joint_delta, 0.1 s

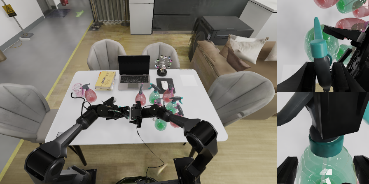R joints 33 98 -61 59 20 -108, 323 22 134, 34 65 -68, 91 -3 42, 68. L joints -29 86 -64 -26 43 -25, 294 62 196, 37 -53 -77, 4 -81 58, 19. Camera -115 0 864, 66 -3 -75, -5 -100 0

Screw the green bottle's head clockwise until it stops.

R500501499501508499482 L500499501501499491519
